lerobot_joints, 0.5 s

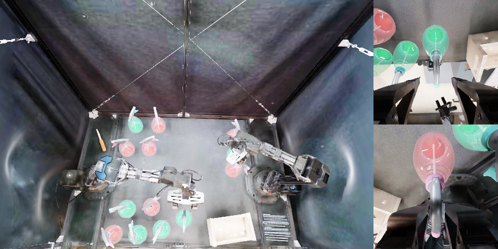R joints -30 -18 27 6 101 14, 71 -299 194, -26 -26 -93, 71 -71 0, 10. L joints -8 27 -35 -23 94 -99, -162 -13 227, -39 0 -92, -3 -100 1, 50. Camera -229 8 1245, 44 -2 -90, 2 -100 3
{"right_j1.pos": -30.1, "right_j2.pos": -17.8, "right_j3.pos": 27.2, "right_j4.pos": 6.2, "right_j5.pos": 100.6, "right_j6.pos": 14.4, "right_grip.pos": 16, "left_j1.pos": -8.1, "left_j2.pos": 27.3, "left_j3.pos": -35.5, "left_j4.pos": -23.1, "left_j5.pos": 93.7, "left_j6.pos": -99.5, "left_grip.pos": 81}

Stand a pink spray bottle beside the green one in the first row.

{"right_j1.pos": -30.3, "right_j2.pos": -17.8, "right_j3.pos": 28.4, "right_j4.pos": 6.4, "right_j5.pos": 100.6, "right_j6.pos": 14.1, "right_grip.pos": 0, "left_j1.pos": -8.1, "left_j2.pos": 27.3, "left_j3.pos": -35.3, "left_j4.pos": -23.1, "left_j5.pos": 93.6, "left_j6.pos": -99.3, "left_grip.pos": 84}
